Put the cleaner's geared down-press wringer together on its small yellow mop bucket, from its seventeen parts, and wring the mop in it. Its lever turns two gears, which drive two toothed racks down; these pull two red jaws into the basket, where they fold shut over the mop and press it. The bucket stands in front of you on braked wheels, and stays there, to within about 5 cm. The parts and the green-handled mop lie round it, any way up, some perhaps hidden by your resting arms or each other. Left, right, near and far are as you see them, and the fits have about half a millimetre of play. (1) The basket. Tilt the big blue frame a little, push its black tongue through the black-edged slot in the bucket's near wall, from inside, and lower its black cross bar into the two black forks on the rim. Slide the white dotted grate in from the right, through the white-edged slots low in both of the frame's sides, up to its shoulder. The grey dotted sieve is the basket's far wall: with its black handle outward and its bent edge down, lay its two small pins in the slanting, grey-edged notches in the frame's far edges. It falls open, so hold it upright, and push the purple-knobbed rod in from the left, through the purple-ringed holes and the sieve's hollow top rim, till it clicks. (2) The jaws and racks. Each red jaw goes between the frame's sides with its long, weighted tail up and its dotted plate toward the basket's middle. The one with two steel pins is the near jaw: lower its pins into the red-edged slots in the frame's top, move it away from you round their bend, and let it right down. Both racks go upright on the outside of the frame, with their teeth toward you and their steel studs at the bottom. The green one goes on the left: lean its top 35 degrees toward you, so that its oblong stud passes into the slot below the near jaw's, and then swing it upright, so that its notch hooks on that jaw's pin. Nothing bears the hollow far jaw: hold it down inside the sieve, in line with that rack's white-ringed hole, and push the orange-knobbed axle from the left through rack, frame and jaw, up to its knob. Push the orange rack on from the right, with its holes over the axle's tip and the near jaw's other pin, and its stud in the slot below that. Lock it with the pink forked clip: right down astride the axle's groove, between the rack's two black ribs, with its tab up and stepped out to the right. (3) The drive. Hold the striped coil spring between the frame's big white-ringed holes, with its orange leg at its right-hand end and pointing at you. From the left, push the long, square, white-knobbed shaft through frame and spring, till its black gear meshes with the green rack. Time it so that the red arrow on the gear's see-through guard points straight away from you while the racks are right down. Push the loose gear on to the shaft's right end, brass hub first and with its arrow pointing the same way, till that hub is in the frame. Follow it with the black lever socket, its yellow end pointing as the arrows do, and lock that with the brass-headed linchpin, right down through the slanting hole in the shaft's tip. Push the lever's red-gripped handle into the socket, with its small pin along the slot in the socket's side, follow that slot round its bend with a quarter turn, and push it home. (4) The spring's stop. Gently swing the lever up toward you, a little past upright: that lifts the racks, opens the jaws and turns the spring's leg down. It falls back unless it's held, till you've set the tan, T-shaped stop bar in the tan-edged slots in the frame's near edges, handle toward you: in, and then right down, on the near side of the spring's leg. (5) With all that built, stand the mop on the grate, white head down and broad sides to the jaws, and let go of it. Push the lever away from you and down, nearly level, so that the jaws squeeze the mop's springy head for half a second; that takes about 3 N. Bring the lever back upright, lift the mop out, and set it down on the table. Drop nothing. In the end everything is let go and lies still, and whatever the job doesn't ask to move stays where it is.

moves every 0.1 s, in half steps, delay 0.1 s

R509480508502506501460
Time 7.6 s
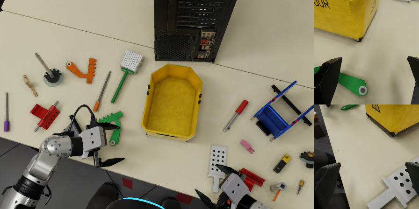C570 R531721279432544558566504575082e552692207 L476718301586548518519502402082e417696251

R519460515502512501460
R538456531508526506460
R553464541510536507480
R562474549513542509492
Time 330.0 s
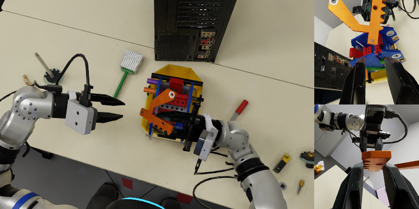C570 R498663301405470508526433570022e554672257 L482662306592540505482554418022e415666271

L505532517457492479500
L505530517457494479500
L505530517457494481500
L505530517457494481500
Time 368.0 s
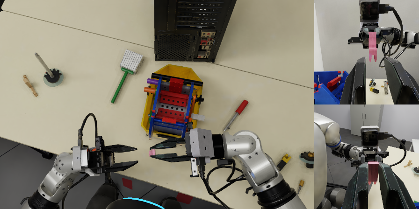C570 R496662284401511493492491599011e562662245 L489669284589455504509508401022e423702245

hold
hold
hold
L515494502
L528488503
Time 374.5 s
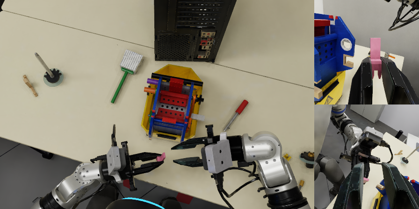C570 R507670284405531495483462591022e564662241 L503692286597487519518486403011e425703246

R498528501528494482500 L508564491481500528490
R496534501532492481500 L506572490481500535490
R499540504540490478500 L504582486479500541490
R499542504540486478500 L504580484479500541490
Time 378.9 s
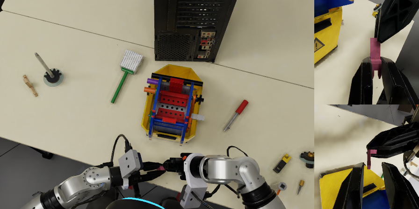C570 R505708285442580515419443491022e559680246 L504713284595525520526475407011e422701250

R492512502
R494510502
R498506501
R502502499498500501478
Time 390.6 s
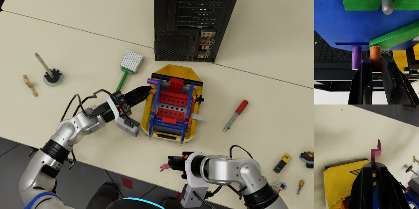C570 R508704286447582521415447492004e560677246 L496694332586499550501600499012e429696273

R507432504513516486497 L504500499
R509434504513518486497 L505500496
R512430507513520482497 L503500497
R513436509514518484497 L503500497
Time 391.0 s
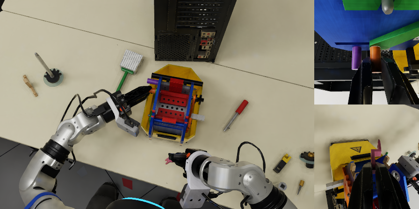C570 R510691288459584535409458495004e562667246 L496694332586499550501600499012e429696273

R515440510512516484497e498442501 L503500497
R521438515512518482497e494438500 L504500499
R521442515509518481497 L503500497
R524448518505516482497 L503500497
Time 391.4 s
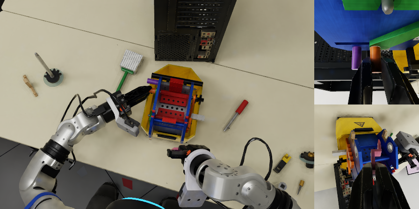C570 R512677290473583549405470498004e561656246 L496694332586499550501600499012e429696273

R528442525507516481497 L504500499
R523454523504512486497e487462506 L504500499
R528462534502506487497e485462506 L503500497
R537464543499502484497 L503500497
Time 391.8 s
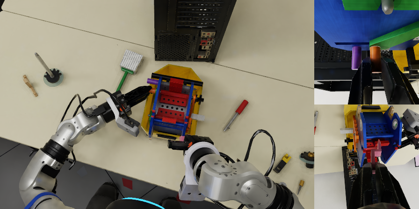C570 R516666294486581556402481503004e558649249 L496694332586499550501600499012e429696273

R529476537497500488497 L503500497
R533494549494504487497 L503500497
R535508563494506487497 L503500497
R531508558496508487497 L503500497
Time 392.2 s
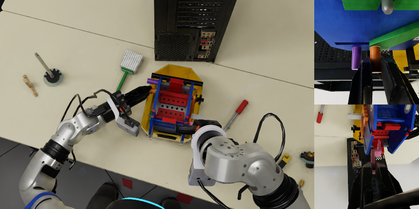C570 R520661301491582556401488502004e555644251 L496694332586499550501600499012e429696273

R531524558495512489497 L503500497
R528538561495516489497e477496527 L503500497
R524550570493518490497e470498533 L504500499
R527538551495516491497 L503500497
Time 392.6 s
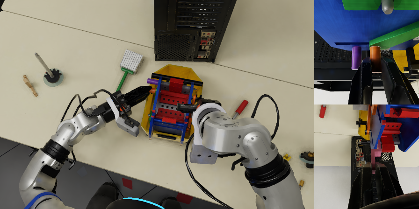C570 R523665311498584554400493507004e551644257 L496694332586499551501600499012e429696273

R521538546494514493497 L503500497
R520538542496514493497 L503500497
R516540543496512493497 L503500497
R521532536498512492497e478498517 L503500497
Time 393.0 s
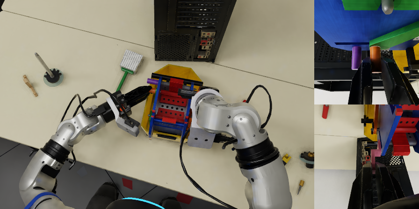C570 R525673319504586550401497513004e546645262 L496694332586499551501600499012e429696273

R517520524498508494497e484492509 L503500497
R515520515498508494497 L503500497
R507522510499506496497 L503500497
R505520509 L503500497
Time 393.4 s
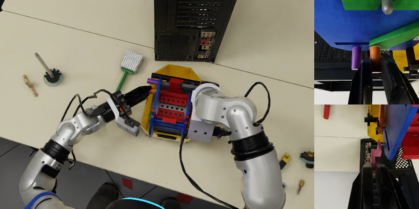C570 R526677323507587549402498517004e544645264 L496694332586500551501600499012e429696273

R504520507 L503500497
R502518508 L503500497
R502518508 L503500497
R504516507 L503500497
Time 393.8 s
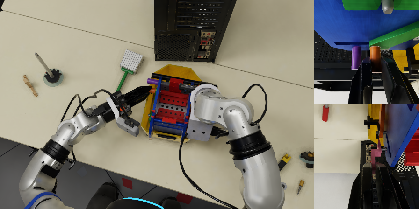C570 R526680324508587549402498518004e544647265 L496694332586500551501600499012e429696273

R504512505 L503500497
R504506505 L503500497
R503502503 L503500497
R503502503 L503500497
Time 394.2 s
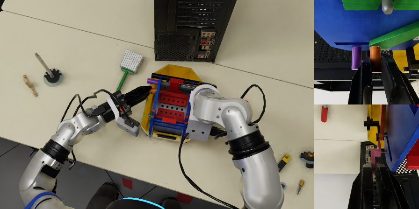C570 R526682324508587549402498518004e545648265 L496694332586500551501600499012e429696273

R505502503 L503500497
R505502503 L503500497
R505500503 L503500497
L503500497
L503500497
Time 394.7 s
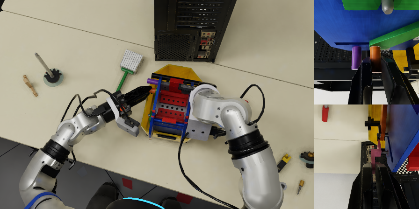C570 R527682325509587549402499519004e544648265 L496694332586499551501600499012e429696273

L503500497
L503500497
L503500497
L503500497
L503500497
R500506500 L503500497
R500512500 L503500497
R502518499498498501497 L503500497
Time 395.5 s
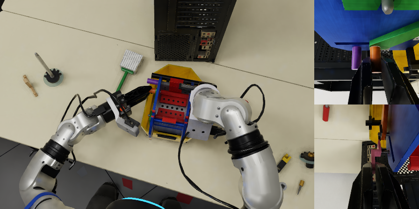C570 R527682325509587549402500519004e544648265 L496694332586499551501600499012e429696273

R504520499 L503500497
R504514499 L503500497
R504508499 L503500497
R504504499 L503500497
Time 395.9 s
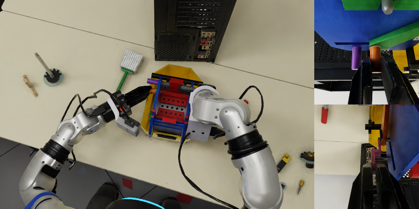C570 R527685325509587548402500518004e545649265 L496694332586499551501600499012e429696273

R499504498 L503500497
R496504499 L503500497
R494504500 L503500497
R490504501 L503500497
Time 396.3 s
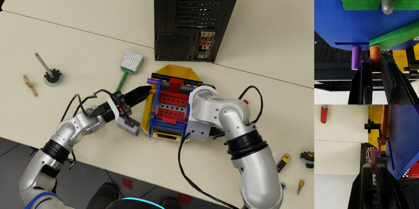C570 R526685325509587549402500518004e545649265 L496694332586499551501600499012e429696273

R490504501 L503500497
R492502500 L503500497
R492502500 L503500497
R490502501 L503500497
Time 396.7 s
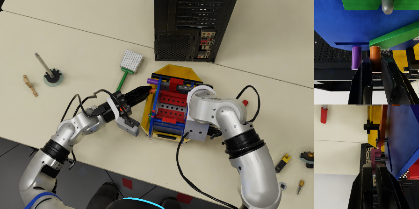C570 R526685325510587548402501518004e544649266 L496694332586499551501600499012e429696273

R489500499 L503500497
R489500499 L503500497
R489500499 L503500497
R489500499 L503500497
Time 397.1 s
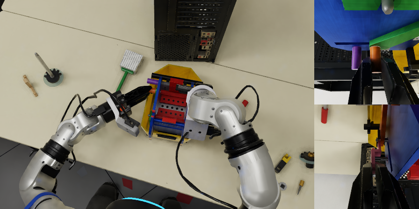C570 R526685325511587548402502519004e544649266 L496694332586500551501600499012e429696273

R489500499 L503500497
R491500498 L503500497
R491500498 L503500497
R491500498 L503500497
R494500500 L503500497
